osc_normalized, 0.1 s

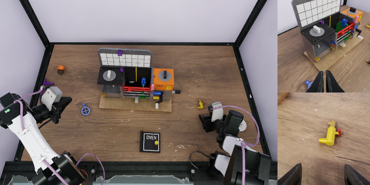R 258 -311 34, 77 21 -60, 27 -96 0, 51. L 213 288 267, 66 -65 -37, -70 -72 0, 3. Camera -178 25 979, 51 -1 -86, 0 -100 1

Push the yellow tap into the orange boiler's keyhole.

[0.007, -0.003, 0.005, -0.003, -0.004, -0.007, -0.07, 0.000, 0.000, 0.000, 0.000, 0.000, 0.000, 0.96]
